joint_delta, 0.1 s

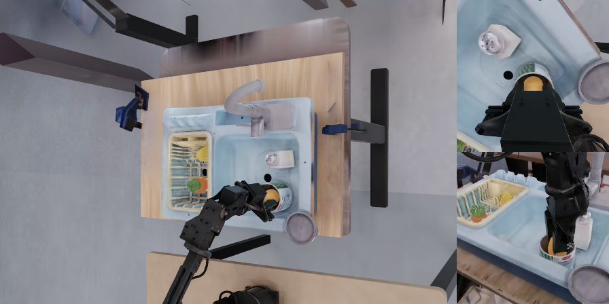R joints -19 -4 24 0 67 28, 260 -88 92, 2 -1 -100, -73 -68 0, 25. Camera 326 -515 820, 4 58 -82, -3 -82 -58

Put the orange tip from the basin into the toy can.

R496516504502492496494
